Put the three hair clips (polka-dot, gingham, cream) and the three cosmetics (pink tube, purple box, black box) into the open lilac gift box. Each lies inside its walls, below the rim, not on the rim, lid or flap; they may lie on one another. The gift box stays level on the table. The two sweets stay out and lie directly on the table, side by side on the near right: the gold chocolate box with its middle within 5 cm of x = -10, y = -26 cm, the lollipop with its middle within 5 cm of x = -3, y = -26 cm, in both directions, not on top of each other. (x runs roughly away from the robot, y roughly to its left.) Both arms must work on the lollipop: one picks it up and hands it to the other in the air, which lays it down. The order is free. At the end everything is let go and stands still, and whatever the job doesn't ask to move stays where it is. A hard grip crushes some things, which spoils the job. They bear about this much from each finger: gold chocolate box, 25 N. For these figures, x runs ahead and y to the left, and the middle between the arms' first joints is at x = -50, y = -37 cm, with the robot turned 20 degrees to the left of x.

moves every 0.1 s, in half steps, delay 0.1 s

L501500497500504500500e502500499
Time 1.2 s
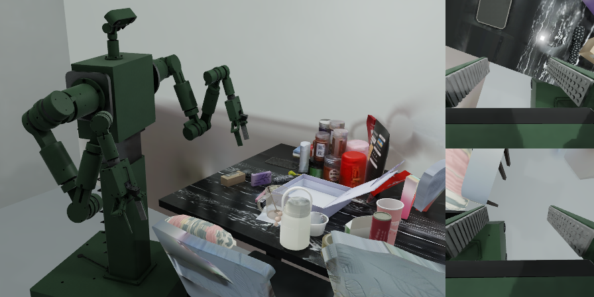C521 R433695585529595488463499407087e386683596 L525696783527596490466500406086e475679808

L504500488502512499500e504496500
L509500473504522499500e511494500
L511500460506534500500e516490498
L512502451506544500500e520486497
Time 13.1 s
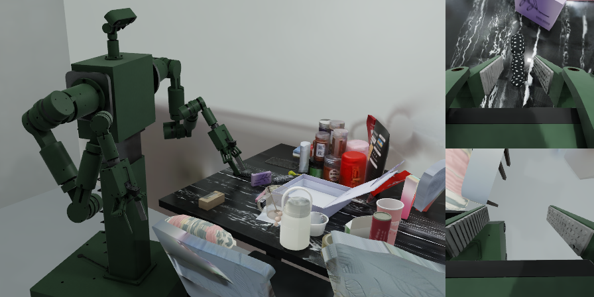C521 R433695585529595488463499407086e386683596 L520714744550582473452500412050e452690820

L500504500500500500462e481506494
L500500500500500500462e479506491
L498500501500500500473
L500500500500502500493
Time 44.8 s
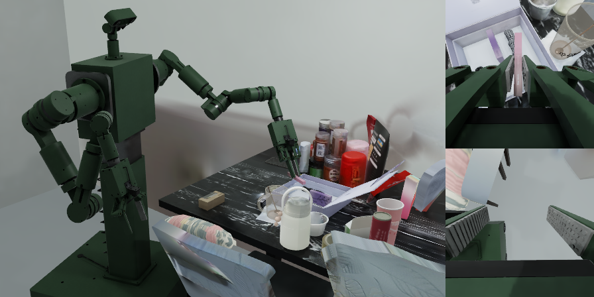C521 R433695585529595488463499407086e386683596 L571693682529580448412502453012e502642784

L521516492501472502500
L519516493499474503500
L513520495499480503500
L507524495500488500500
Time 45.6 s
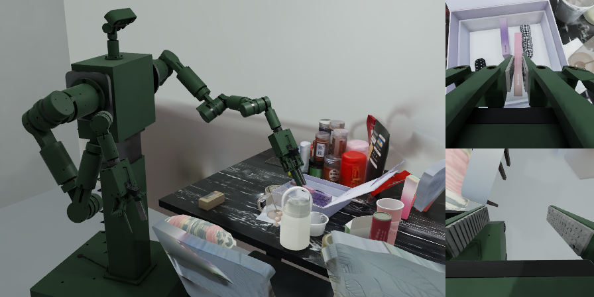C521 R433695585529595488463499407086e386683596 L576702680539581456424501435012e498645778

L498528501
L498528501
L498528501
L500528500
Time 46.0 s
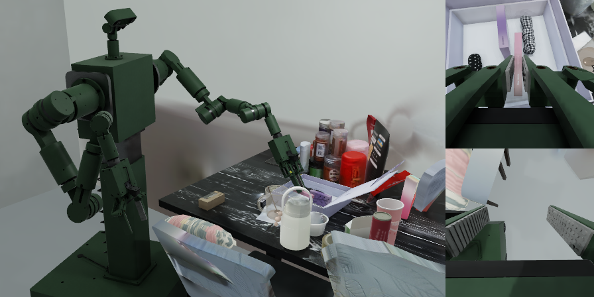C521 R433695585529595488463499407086e386683596 L576708680539581456424501435012e497647778

L500528500
L498526501
L498518501
L500510500
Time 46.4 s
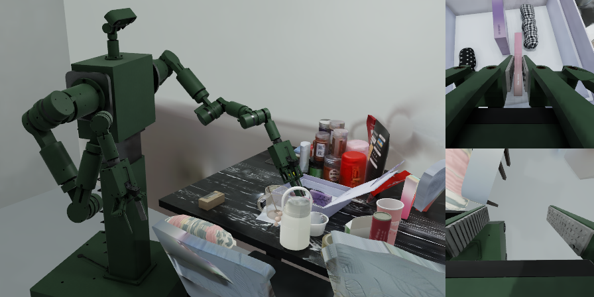C521 R433695585529595488463499407086e386683596 L576713680539581456424501435012e496648778

L500504500500500500511
L500500500500500500511
L500500500500500500509
hold
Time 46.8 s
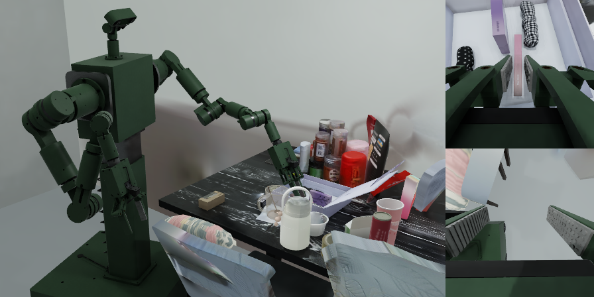C521 R433695585529595488463499407086e386683596 L576713680539581456424501435021e496648778

L500482500
L500462500
L495440504500504500500
L490426508500508500500
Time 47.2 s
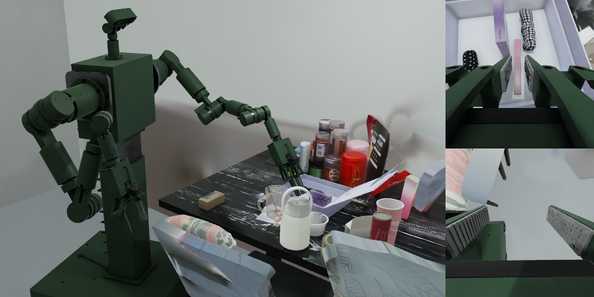C521 R433695585529595488463499407086e386683596 L575706680538581455423501436021e497647780

L473434520499520498529
L457446533499530498529
L453456541501532497520
L453458541501532497500
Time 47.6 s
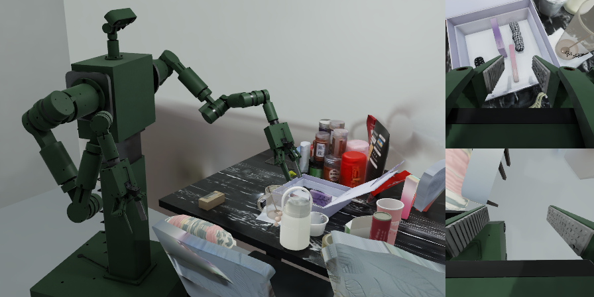C521 R433695585529595488463499407086e386683596 L567693686529581449412502453048e501647789

L453456539501532497500
L453456539500532496500
L476476522499518498500
L498494505
